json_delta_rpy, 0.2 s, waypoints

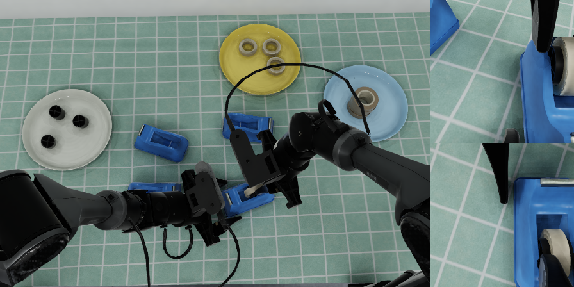R 220 -111 61, -10 36 -93, 95 33 2, 23. L 194 -51 22, 26 -75 -61, -95 -32 0, 69. Camera -1 0 858, 35 -3 -93, -3 -100 3

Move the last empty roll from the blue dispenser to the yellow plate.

{"right": {"position": {"x": -3.6, "y": -0.3, "z": -6.3}, "rotation": {"roll": -0.1, "pitch": 0.6, "yaw": -0.3}, "grip": 0.13}, "left": {"position": {"x": 1.8, "y": -1.9, "z": 3.6}, "rotation": {"roll": -1.4, "pitch": -0.5, "yaw": 0.1}, "grip": 0.43}}
